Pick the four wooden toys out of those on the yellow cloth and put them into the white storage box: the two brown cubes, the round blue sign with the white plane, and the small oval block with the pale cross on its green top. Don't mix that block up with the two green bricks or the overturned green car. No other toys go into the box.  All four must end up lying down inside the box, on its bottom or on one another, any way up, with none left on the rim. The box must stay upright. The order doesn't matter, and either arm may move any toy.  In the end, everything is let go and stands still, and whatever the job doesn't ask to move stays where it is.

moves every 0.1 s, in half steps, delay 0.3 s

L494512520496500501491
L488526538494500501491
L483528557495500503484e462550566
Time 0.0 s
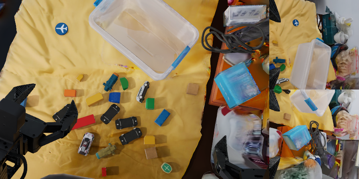C579 R566695264505560580600499495094e552620134 L458696289532559574592500461095e415624166

L481532560491500506487e455552578
L480530564490502509484
L482530564487500507488
L483530566487500507484
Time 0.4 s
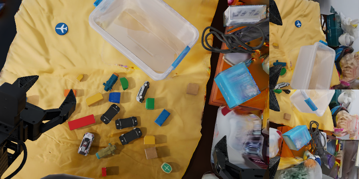C579 R566695264505560580600499495094e552620134 L456702296531564571592499461083e412632174

L485530565485500508488e488546597
L485530565485500508493e487540604
L483530568485500508500
L484532563483500508500
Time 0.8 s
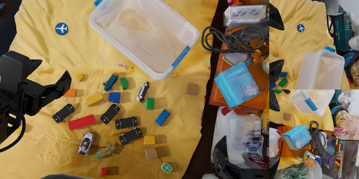C579 R566695264505560580600499495094e552620134 L452710306527573563592499461066e409642190

L486532565483500508500
L488532564485500508500
L490534562485500506500
L491536558485500506500
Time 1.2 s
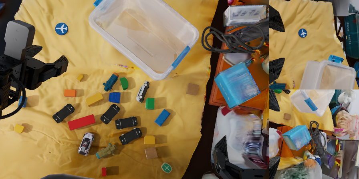C579 R566695264505560580600499495094e552620134 L448718318522582552592500462061e409649211

L490532554487500505500
L494518534493500504500
L494516528497500503500
L495524524495500503500
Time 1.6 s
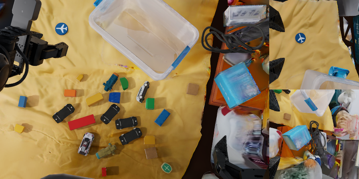C579 R566695264505560580600499495094e552620134 L446726328518589542592499462061e412651229

L494516520
L498512519499502502500
L497514515497502503500e496492526
L497512513
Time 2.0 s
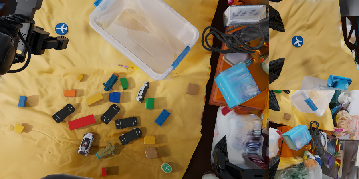C579 R566695264505560580600499495094e552620134 L445730334516591539593499462061e413650238

L497510513
L500512508
L500512508498500500500
L500512510
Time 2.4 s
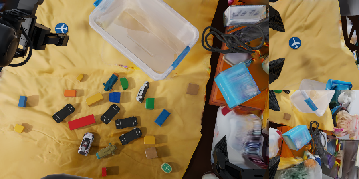C579 R566695264505560580600499495094e552620134 L444733336516591537592500462061e413649242

L502510510
L503506503
hold
hold
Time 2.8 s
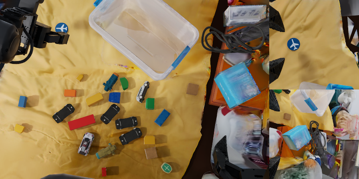C579 R566695264505560580600499495094e552620134 L444735338515592537592500462061e414649244

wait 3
L502518510
L503536520
L503528512
L502522510
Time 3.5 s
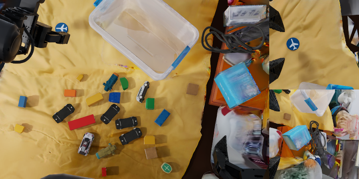C579 R566695264505560580600499495094e552620134 L444737339515592537592500462061e415649245

L503524512
L504526507
L504520507
L503512503
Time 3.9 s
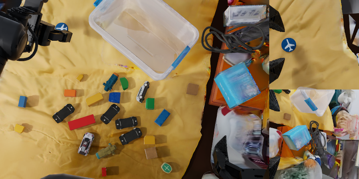C579 R566695264505560580600499495094e552620134 L445742342515592537592500462061e417649248

L501508504
L501512504
L503514505
L503514505
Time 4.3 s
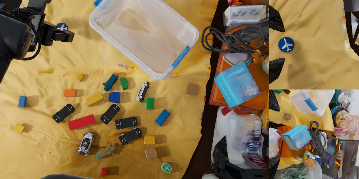C579 R566695264505560580600499495094e552620134 L445746343515592537592500462061e419648250

L501510504
L500506502498500500460
L500504502498500500460
L500500502500500500460
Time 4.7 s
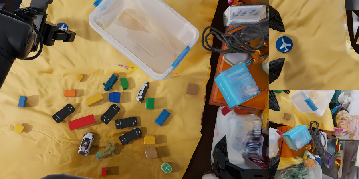C579 R566695264505560580600499495094e552620134 L446749344515592537592500462061e421648252

L500500498500500500463
L500500498500500500463
L500502498500500500463
hold
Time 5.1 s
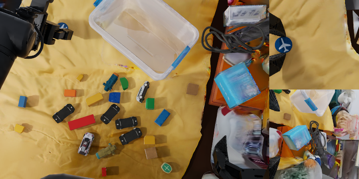C579 R566695264505560580600499495094e552620134 L446749345515592536592500462038e421648253

hold
L497502497
L497502497
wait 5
L500476500
L502452501
L507422504500502500490
L511408502
L519394504500506498490
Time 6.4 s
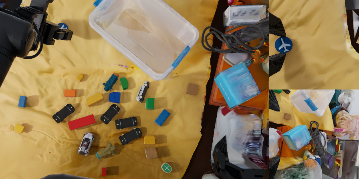C579 R566695264505560580600499495094e552620134 L446746344515592535592499461038e420648252

L528388497497510497490
L541388499499512496490
L553390498499512494490
L570404490497514495490
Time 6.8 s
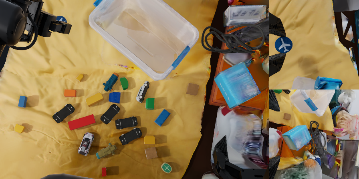C579 R566695264505560580600499495094e552620134 L449728342517593532591498458038e416646252

L574410493497514497490
L571436487494514499490e480448564
L571450487496514499490e501460555
L567472495498512499490
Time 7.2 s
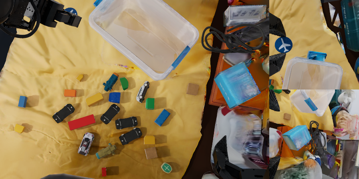C579 R566695264505560580600499495094e552620134 L461709339524593528587492451038e414642259

L566490491496510499490
L571502487495510497490
L571510489495510497490
L570516490498508499490
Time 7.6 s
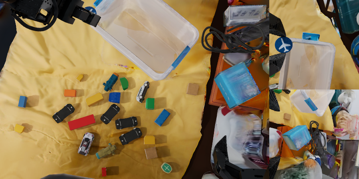C579 R566695264505560580600499495094e552620134 L475702336527594522582489444038e414636268

L570520490497508497490e519482526
L563530489495510497490e511474530
L546538495497510503490
L548542495498508500490
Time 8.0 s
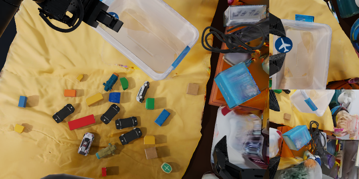C579 R566695264505560580600499495094e552620134 L490705333531594517578485439038e422636271

L552546494498508499490
L542554496498506499490
L540556497498506499490e535490517
L532560497498506500490e536490514
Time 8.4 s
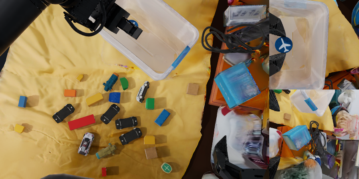C579 R566695264505560580600499495094e552620134 L501713331533594512574483435038e427633276

L527560502
L523560503498502500490
L520558499
L509536502
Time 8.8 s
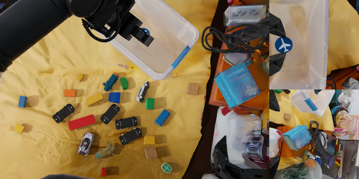C579 R566695264505560580600499495094e552620134 L508725331534593510571481433038e434632278

L509528502
L510528508
L509530502
L507524503
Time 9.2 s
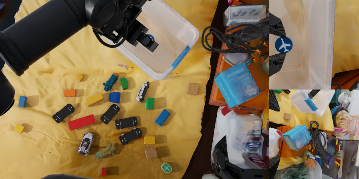C579 R566695264505560580600499495094e552620134 L512735330535593508571480432038e441633278

L505516503
L505512505
L505512505
L505512503
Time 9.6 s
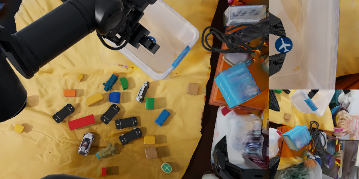C579 R566695264505560580600499495094e552620134 L513741330535593508571480432038e446633277

L505510503
L503510505
L503504505502500501514
L503500503502500501514
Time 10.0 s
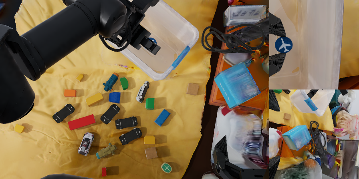C579 R566695264505560580600499495094e552620134 L514744330535593508571480432038e450633277

L504498501500502500512
L502500500500500500506
L501498504
L505496503
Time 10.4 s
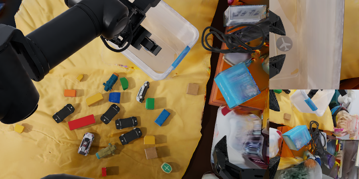C579 R566695264505560580600499495094e552620134 L514745331534594509571481432047e451633277

hold
hold
L498478499
L493456496
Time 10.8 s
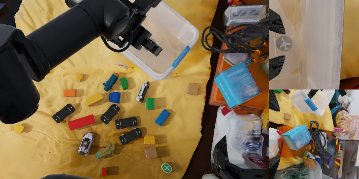C579 R566695264505560580600499495094e552620134 L514745331534594509571481432051e451633277

L490432492
L491418488
L495406479500496500500
L495398470498492500500
L501400459496486501500
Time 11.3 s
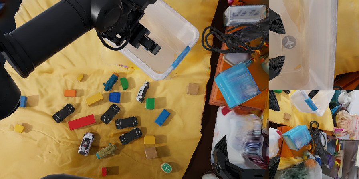C579 R566695264505560580600499495094e552620134 L512735329533594509571481433051e442634277

L497404453495478503500
L508422428492472502500
L508436410491468504500e490546439
L506462402489470507500e471536445
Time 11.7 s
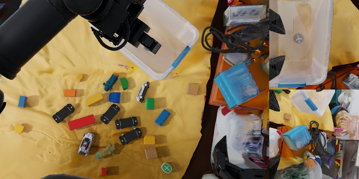C579 R566695264505560580600499495094e552620134 L510715322529595510578483439051e434637273

L497488408490476509500
L499510418491482506500
L502514428493480506500
L507518426493480506500e458500485
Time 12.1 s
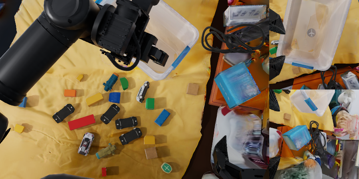C579 R566695264505560580600499495094e552620134 L511704308523597511589483458051e433645263

L502522430496482507500
L500524432496482507500
L502526432494480508500e477496497
L501530434494482508500e482496500
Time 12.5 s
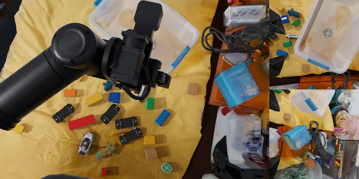C579 R566695264505560580600499495094e552620134 L511707294517598509595486474051e428648256

L502530438496482507500
L503530442496482507500
L502532438493482506500
L500534440495484505500
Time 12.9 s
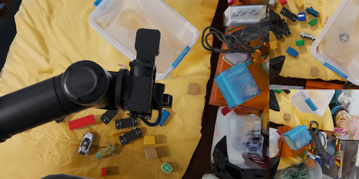C579 R566695264505560580600499495094e552620134 L512712281511599507599490490051e424648254

L501534436495484505500
L505534433493486506500e510510481
L505536435495486505500
L503538442497488505500
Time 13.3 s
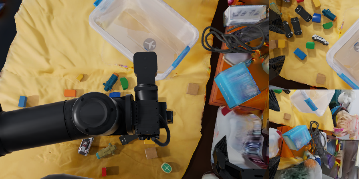C579 R566695264505560580600499495094e552620134 L512719270506600505600494505051e424649251

L501536442495490503500
L502522467496494501500e505502497
L502520473497496503500e507500503
L500522482500496502500
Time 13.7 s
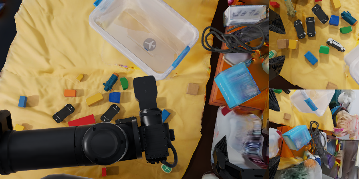C579 R566695264505560580600499495094e552620134 L513726258502600502599497515051e427652246

L502518481
L499516480499498502500
L503516485e508500506
L503514485498498500500e507498511
